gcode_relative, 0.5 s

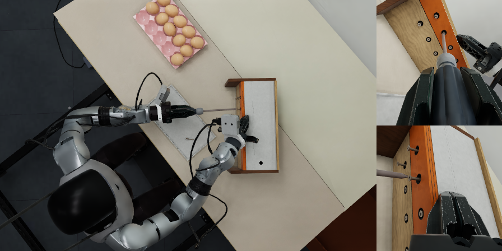R 475 -53 130, 79 35 -50, 60 -57 56, 0. L 345 67 101, 86 -50 -2, -20 -37 91, 26. Camera 288 -3 1221, 2 3 -100, 83 -56 0

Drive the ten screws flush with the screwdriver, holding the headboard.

T1 G91 G1 X-0.2 Y-0.5 Z-0.7 A-0.1 B0.0 C0.0 S0.0
T2 G91 G1 X0.5 Y-0.7 Z0.1 A0.0 B0.0 C0.0 S0.0
